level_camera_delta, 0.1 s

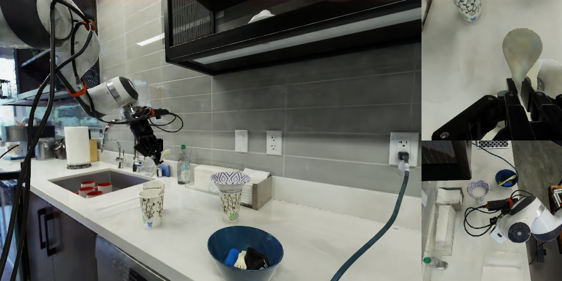R -197 146 760, 50 83 -23, -48 4 -88, 13. Camera 359, 0 9 100, 100 1 0

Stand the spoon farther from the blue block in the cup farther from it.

R502532525490490491487
